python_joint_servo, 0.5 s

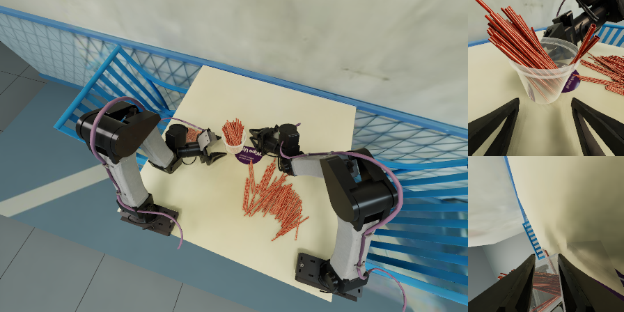R joints 33 131 62 41 -27 92, 410 45 42, 41 81 -41, -42 -23 -88, 32. L joints -6 116 20 66 45 20, 321 154 43, 53 -78 -35, -82 -57 4, 74. Camera 40 12 699, 36 11 -93, 29 -96 0
right.servo_j([0.574, 2.281, 1.089, 0.707, -0.477, 1.604])
right.gripper.move(0.032)
left.servo_j([-0.111, 2.023, 0.345, 1.156, 0.789, 0.342])
left.gripper.move(0.074)

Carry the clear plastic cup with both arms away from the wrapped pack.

right.servo_j([0.592, 2.334, 1.130, 0.766, -0.470, 1.634])
left.servo_j([-0.119, 2.038, 0.346, 1.202, 0.763, 0.335])
left.gripper.move(0.075)
